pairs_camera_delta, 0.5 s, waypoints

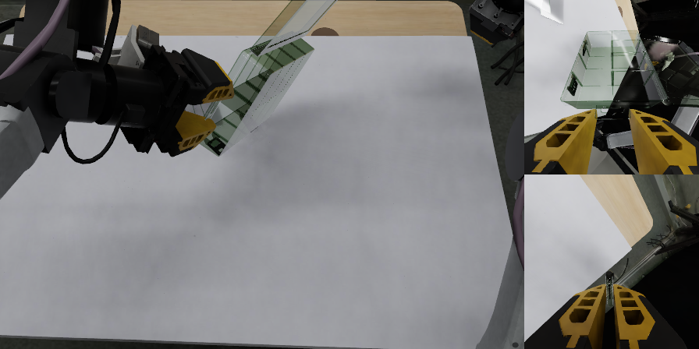R 320 -210 747, 5 22 97, 62 -77 14, 7. L -54 -73 579, 71 1 70, 50 -71 -49, 40. Camera 706, -1 -43 -90

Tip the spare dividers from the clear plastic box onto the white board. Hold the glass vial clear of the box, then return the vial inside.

R: position x=+0 y=+0 z=+0 rotation rx=+0.2 ry=+0.0 rz=+0.1 grip=-5 | L: position x=+23 y=+18 z=+9 rotation rx=+18.4 ry=-11.5 rz=+17.3 grip=-15
